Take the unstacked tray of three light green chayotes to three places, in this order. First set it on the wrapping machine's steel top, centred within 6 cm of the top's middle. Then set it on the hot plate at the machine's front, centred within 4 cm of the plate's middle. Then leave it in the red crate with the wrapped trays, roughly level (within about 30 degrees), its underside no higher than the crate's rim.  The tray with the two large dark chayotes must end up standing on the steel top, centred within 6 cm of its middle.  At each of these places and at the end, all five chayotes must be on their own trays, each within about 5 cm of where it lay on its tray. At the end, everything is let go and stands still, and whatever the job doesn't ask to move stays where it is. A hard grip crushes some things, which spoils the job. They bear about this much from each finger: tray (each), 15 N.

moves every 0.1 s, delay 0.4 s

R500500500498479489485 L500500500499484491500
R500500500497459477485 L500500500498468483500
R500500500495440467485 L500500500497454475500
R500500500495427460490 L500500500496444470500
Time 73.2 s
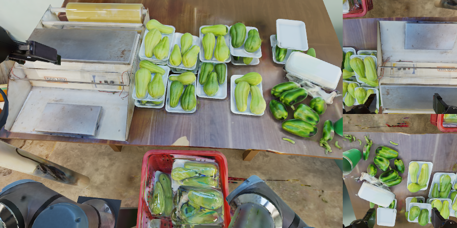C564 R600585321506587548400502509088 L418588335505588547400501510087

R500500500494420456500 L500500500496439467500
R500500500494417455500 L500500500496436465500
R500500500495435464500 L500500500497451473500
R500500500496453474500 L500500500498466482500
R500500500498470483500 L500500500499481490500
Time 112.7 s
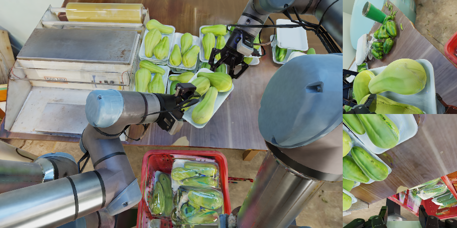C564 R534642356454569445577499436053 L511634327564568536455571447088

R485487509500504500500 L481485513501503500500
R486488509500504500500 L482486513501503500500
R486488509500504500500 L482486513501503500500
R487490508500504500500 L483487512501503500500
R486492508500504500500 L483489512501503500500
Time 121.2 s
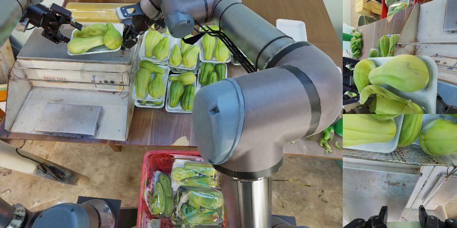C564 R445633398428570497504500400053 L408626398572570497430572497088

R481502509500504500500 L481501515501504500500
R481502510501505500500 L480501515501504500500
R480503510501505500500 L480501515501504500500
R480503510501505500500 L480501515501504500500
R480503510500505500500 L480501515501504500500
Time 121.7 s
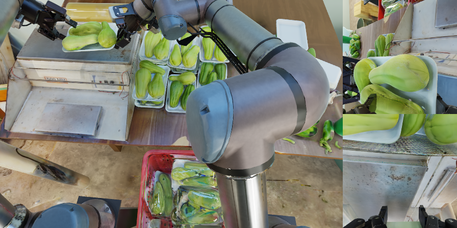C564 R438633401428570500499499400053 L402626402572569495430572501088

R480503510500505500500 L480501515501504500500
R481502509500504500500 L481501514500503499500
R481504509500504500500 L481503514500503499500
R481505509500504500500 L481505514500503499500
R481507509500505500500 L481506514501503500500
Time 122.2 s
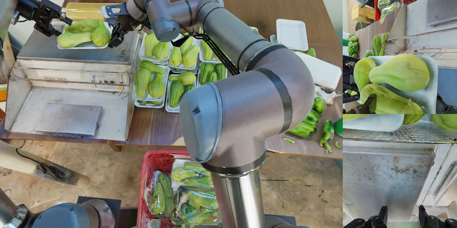C564 R432634403428570504494500400053 L396626407571570492430572505088

R481508510500505500500 L481507514501504500500
R481508510500505500500 L481508514501504500500
R481509510500505500500 L481508515501504500500
R480509510501505500500 L480508515501504500500
R483508508501504500500 L483507513501503500500
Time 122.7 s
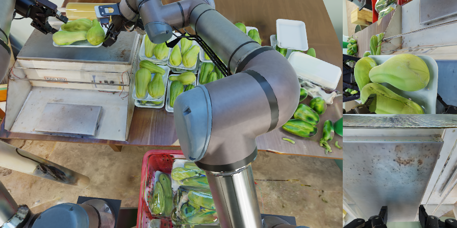C564 R426635405429570508489500401053 L391628411571569490431572507088

R487512507501503500500 L487511509
R491516505 L491515506
R494520504 L493519504
R496523503 L495522503
R497525503 L496524502
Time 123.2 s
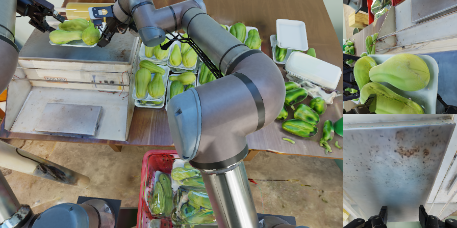C564 R421637408429569511484500401053 L385630415571570488431572511088

R498524502 L497525501
R499521502 L498524501
R500516501 L498521500
R500514501 L499519500
R500512501 L499518500
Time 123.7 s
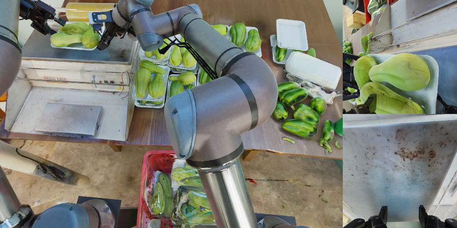C564 R419643408429569512484500401053 L384636416571570488431572511088

R500510501 L499514500
R504508500499501495500 L499510500
R507506500498501491500 L499506500
R508505500498501491500 L499504500
R510502500498500486500 L499502500
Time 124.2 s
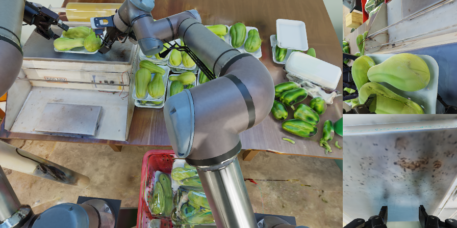C564 R419647408429569512484500401053 L384641416571570488431572511088

R511502500497500482500
R511502500497500483500
R510502499497500482500 L498499501
R509503499497500482500 L496499501
R509503499497500482500 L495499501
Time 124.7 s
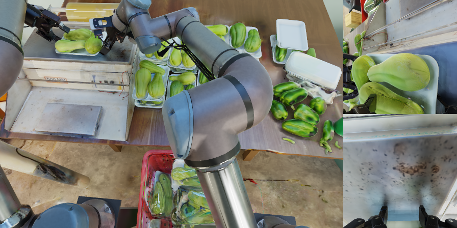C564 R421648408435575511483500401053 L384643416571570488431572511088

R508503499497500484500 L495498501
R506503500498500488500 L495499501
R505503500499500492500 L494499501
R503503501499500495500 L494499501
R503503501499500496500 L494499501
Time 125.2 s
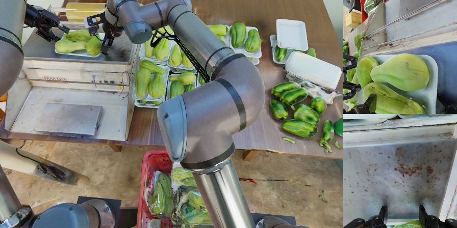C564 R423649408452587509483500402053 L383643416571569488431572511087

R502502501 L495499501
R502502501 L495499501
R501502501 L496499501
R501501500500500499500 L496499501
L496499501
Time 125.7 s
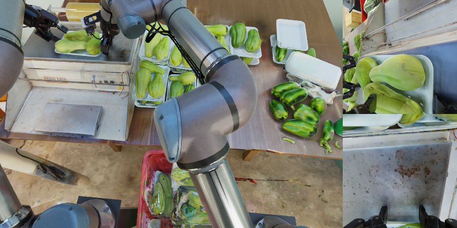C564 R425649407458590507483500402053 L381643417571569488431572511087

R501501500500500498500 L496499501
L496499500
L496499500
L496499500
R501501500500500498500 L496499501
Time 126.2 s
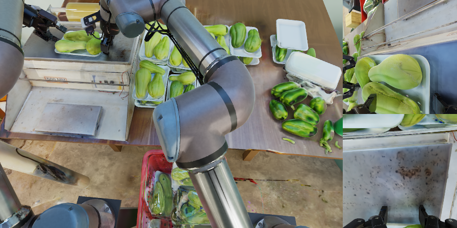C564 R425649408460591507483500402053 L380643417571569488431572511087

L497499501
L497499501
L498499500
hold
hold
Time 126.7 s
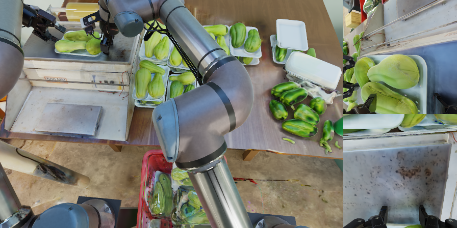C564 R425649408461592507483500402053 L379643417571569488431572511087

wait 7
R499501500 L502499499
R497501500 L504499498
R495501500 L505500496
R494500500 L506499496
R494500499 L507498496
R494500499 L506499496
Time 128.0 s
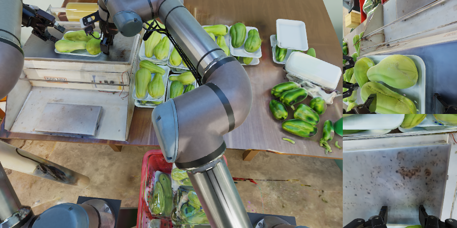C564 R425649408462592507483501402053 L378643417571570488431572511087

R494500499 L506498496
R500500500 L500500500
L500500500
R501499500
hold
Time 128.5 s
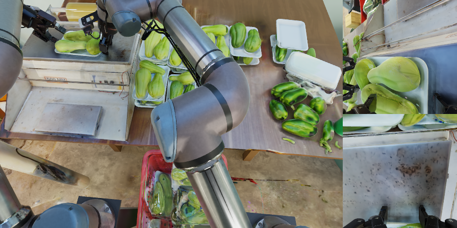C564 R424649408462592507483501401053 L379643416571570488431572511087

hold
hold
hold
hold
hold
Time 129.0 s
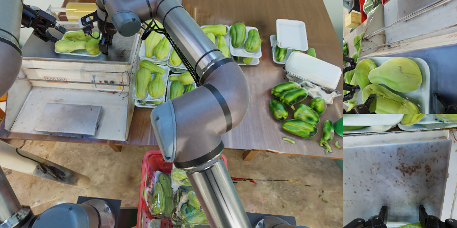C564 R424649408462592507483501401053 L380643416571570488431572511087

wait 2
R501498500499500500500 L501499500499500500500
R501497499497500501500 L502499499498501500500
R500497500497500501500 L503499499
R499497501 L504499499
R498497501 L505499499
R498498501 L505500499
R498498501 L505500499
R498499501 L505500499
R498499501 L505499499
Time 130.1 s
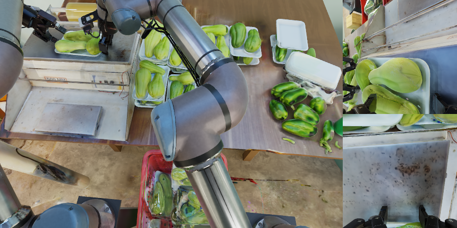C564 R424649408462592505483498401053 L380643416571569486431572510087

R499499500 L505497499
R499498500 L505497499
R499498500 L506497499
R499498500 L506497500
L506497500
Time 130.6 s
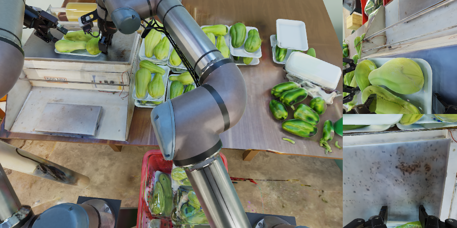C564 R424649408462592505483498401053 L381644415571569486431572510087

L504497500
L503497500
L502497500
L502497500
L502498500
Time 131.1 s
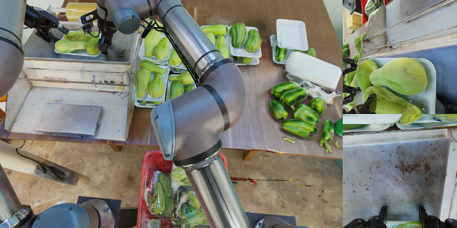C564 R423649408462592505483498402053 L382644415571569486431572510087

L502498500
hold
hold
hold
hold
R499501500
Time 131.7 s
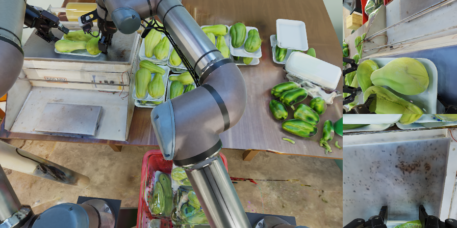C564 R423649408462592505483498402053 L383643415571569486431572510088

R499502500 L502500500
R498498500501500503500 L502499500500500501500
R498495500501500505500 L503498499500500502500
R497489498502500511500 L503496498501500504500
R496483496503500516500 L502494496501500506500
R495481492504500519500 L501492492502500506500
R494480488505500520500 L501491489502500506500
R494481485504500520500 L500490486501500506500
R493482482504500517500 L499490484501500504500
R493483480503500515500 L499489482501500503500
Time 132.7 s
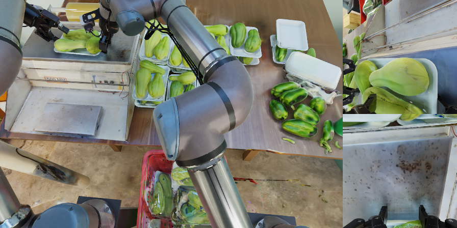C564 R423647408453588507483498402053 L383642414568572487429569511088

R493485479503500513500 L498489481
R492486478503500512500 L498488479
R494489483502500509500 L498491484
R495490484502500507500 L496491484
R495490484501500506500 L496490484
